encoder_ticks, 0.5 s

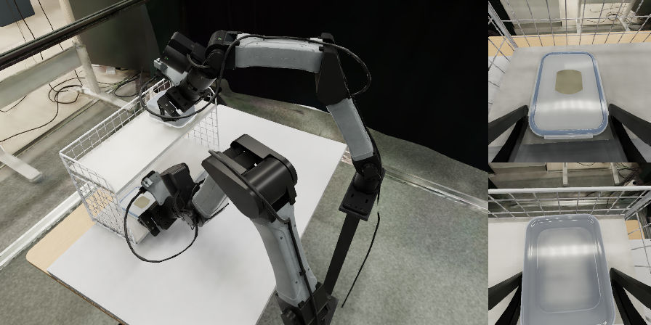R joints 24 121 122 -56 16 21, 508 -62 230, 61 -4 -79, -5 -100 2, 97. L joints -15 116 51 28 -11 -8, 474 128 30, 80 -4 -59, -4 -100 1, 97. Camera -19 528 774, 34 -63 -70, -88 -48 0
2317,3421,3435,1405,2235,2283,97,1872,3364,2626,2362,1927,1954,97

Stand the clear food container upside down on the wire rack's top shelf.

2350,3270,3340,1406,2235,2282,98,1844,3205,2444,2417,1910,1960,98
